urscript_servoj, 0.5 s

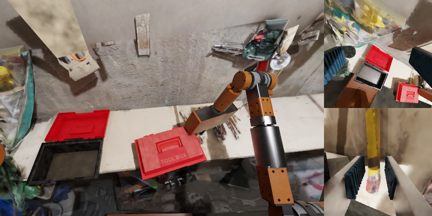R joints 138 -88 -93 -65 17 112 -17, 526 -228 22, 1 19 -98, 41 -90 -17, 27. L joints -149 -111 93 -130 40 150 -13, 465 363 397, 59 1 -81, 49 -80 35, 88. Camera 253 -85 566, 59 -1 -81, -1 -100 0
servoj([2.4059, -1.5292, -1.6297, -1.1402, 0.2881, 1.9517, -0.2940]) # right
rq_move(177) # right
servoj([-2.6049, -1.9412, 1.6274, -2.2769, 0.7000, 2.6138, -0.2203]) # left
rq_move(0) # left

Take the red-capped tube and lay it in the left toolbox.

servoj([2.4083, -1.5315, -1.6293, -1.1500, 0.2878, 1.9656, -0.2905]) # right
rq_move(250) # right
servoj([-2.5457, -1.9706, 1.6075, -2.3371, 0.5744, 2.5961, -0.1336]) # left
rq_move(25) # left
